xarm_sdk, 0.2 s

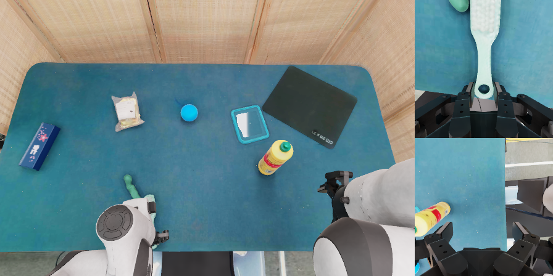R 325 -256 305, -1 2 -100, -100 1 1, 85. L 226 155 25, -13 -4 -99, 24 -97 1, 28. Camera 263 0 860, 35 1 -94, 8 -100 2
right.set_servo_cartesian([324.5, -255.6, 304.9, 179.6, 0.9, -90.7])
right.set_gripper_position(850)
left.set_servo_cartesian([226.1, 155.1, 24.8, 179.4, 8.0, 13.9])
left.set_gripper_position(282)

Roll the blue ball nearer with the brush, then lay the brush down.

left.set_servo_cartesian([247.6, 154.9, 57.7, 179.5, 8.0, 11.2])
left.set_gripper_position(0)
